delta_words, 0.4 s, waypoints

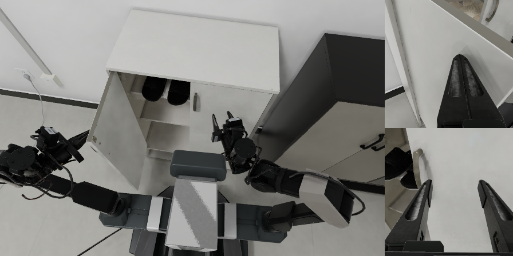R 108 630 375, -23 5 97, 97 0 23, 49. L -308 624 306, 65 11 75, 76 -8 -65, 0. Camera 576, 2 89 46, 100 -2 0

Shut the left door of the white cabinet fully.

R right 0 open 1 L right 73 down 2 near 2 ccw 17 tipleft 1
